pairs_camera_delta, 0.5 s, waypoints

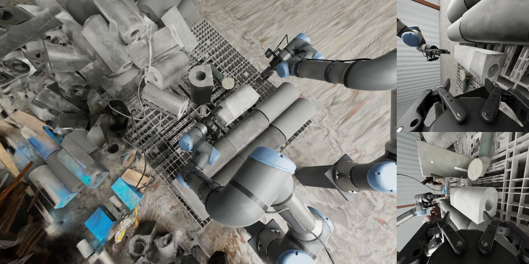R 346 -287 1112, -65 64 41, 42 -14 90, 87. L 112 -110 1062, 57 -54 63, -28 59 76, 88. Camera 1204, 1 -22 -97

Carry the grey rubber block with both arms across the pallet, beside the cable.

R: position x=-13 y=+18 z=+46 rotation rx=-0.1 ry=+0.0 rz=+0.0 grip=+1 | L: position x=+11 y=+6 z=+54 rotation rx=+3.2 ry=-0.9 rz=+1.3
